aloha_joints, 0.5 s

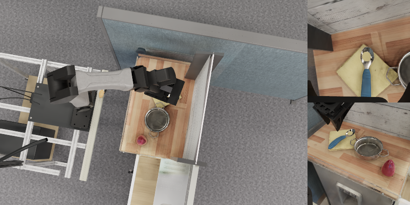R joints 20 84 57 -38 4 31, 284 112 89, 42 7 -91, -19 -97 -16, 45. Camera 312 -144 1479, -2 13 -99, 98 18 0
[0.341, 1.460, 0.987, -0.665, 0.073, 0.549, 0.61]

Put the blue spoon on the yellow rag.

[0.337, 1.439, 1.004, -0.695, 0.082, 0.568, 0.62]
